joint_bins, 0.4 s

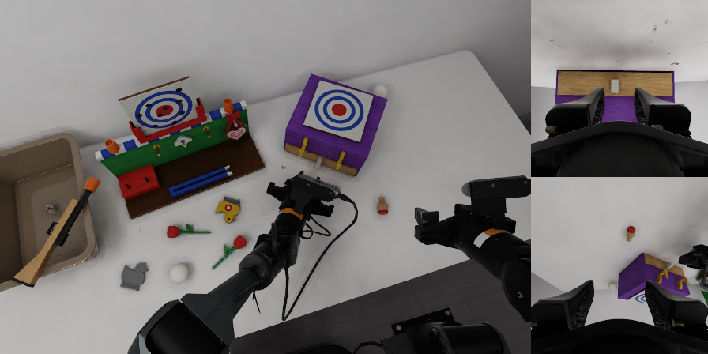R joints -13 43 -30 0 44 -1, 204 -346 200, 58 -15 -80, 21 98 -3, 64. L joints -54 139 -88 -36 -23 24, 383 -188 48, 68 -58 -46, 64 76 -1, 32. Camera 130 -7 767, 37 -11 -92, -30 -96 0

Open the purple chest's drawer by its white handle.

126 127 129 129 128 126 160 128 136 116 128 129 131 83
